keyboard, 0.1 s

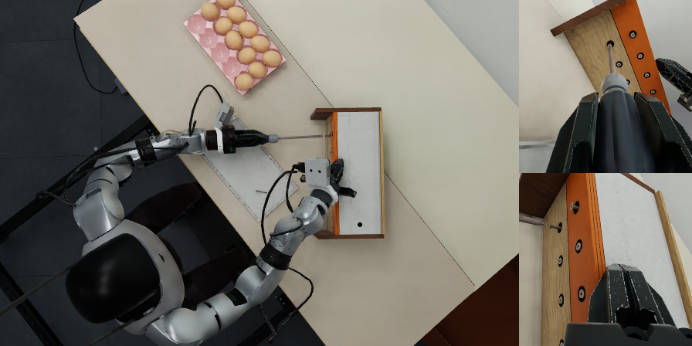R 182 1091 64, 46 50 73, 82 -56 -13, 0. L 4 1149 129, 100 6 6, 8 -91 -41, 26. Camera 1221, 0 100 4, 100 0 0

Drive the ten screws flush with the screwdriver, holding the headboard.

R> d1 L> d1 x26
